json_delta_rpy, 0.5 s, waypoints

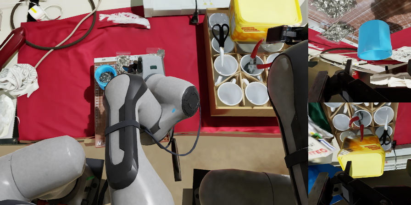R 349 -306 396, 48 0 -88, 0 100 0, 88. L 323 133 139, 39 65 -66, -85 52 1, 88. Camera -1 -26 907, 31 3 -95, 10 -100 0

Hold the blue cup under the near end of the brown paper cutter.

{"left": {"position": {"x": -0.2, "y": -0.7, "z": -1.3}, "rotation": {"roll": -0.4, "pitch": -0.1, "yaw": 1.2}}}
